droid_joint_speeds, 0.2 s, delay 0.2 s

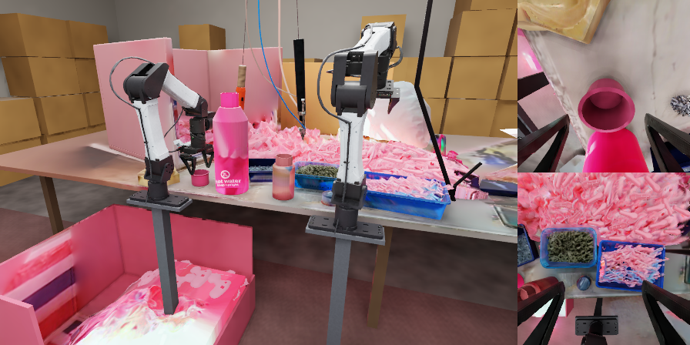R joints -13 77 99 -84 -7 -11, 274 -351 320, 47 1 -88, -1 -100 -2, 98. L joints -10 82 50 -58 0 -90, 216 269 71, -1 0 -100, 98 -18 -1, 98. Camera -813 -326 447, 90 30 -32, 32 -95 0

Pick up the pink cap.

[0.00, 0.00, 0.00, 0.00, 0.00, 0.00, 0.00, 0.00, 0.07, -0.10, 0.26, -0.01, 0.00, 0.00]
